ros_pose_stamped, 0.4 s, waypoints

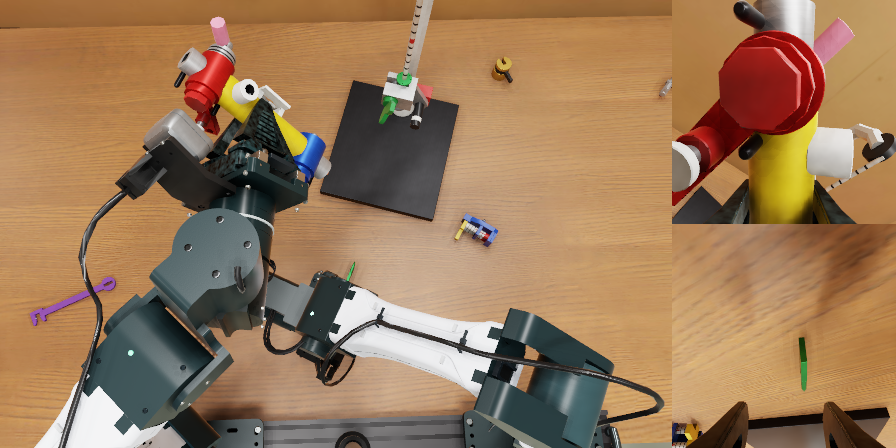R 212 16 66, 40 -18 -90, 46 89 3, 39. L 300 109 456, 99 -9 -9, 0 -71 70, 28. Camera 34 43 928, 32 -1 -95, -3 -100 0
right_pose: {position: {x: 0.2117, y: 0.0160, z: 0.0658}, orientation: {x: 0.235, y: 0.946, z: -0.038, w: 0.222}}
right_gripper: {position: 0.0389}
left_pose: {position: {x: 0.3002, y: 0.1087, z: 0.4565}, orientation: {x: 0.695, y: 0.251, z: 0.611, w: 0.283}}
left_gripper: {position: 0.0278}

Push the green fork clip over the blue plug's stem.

right_pose: {position: {x: 0.2215, y: 0.0254, z: 0.0592}, orientation: {x: 0.212, y: 0.943, z: -0.045, w: 0.253}}
right_gripper: {position: 0.0379}
left_pose: {position: {x: 0.3018, y: 0.0975, z: 0.4457}, orientation: {x: 0.672, y: 0.298, z: 0.597, w: 0.321}}
left_gripper: {position: 0.0000}
